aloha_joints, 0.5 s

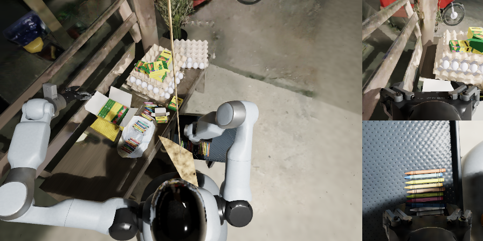R joints -123 -84 51 109 -70 30 3, 379 -144 -53, 3 -10 -99, -94 33 -6, 88. L joints 95 26 -54 -76 -98 30 30, 655 439 321, 74 -33 -58, -40 -92 2, 102. Camera 6 -18 1156, 43 -3 -90, -10 -99 -2
[1.656, 0.460, -0.950, -1.323, -1.717, 0.519, 0.524, 1.00, -2.152, -1.460, 0.885, 1.909, -1.213, 0.527, 0.048, 0.87]

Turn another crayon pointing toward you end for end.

[1.656, 0.460, -0.950, -1.323, -1.717, 0.519, 0.524, 1.00, -2.162, -1.433, 0.909, 1.912, -1.338, 0.540, 0.095, 0.83]
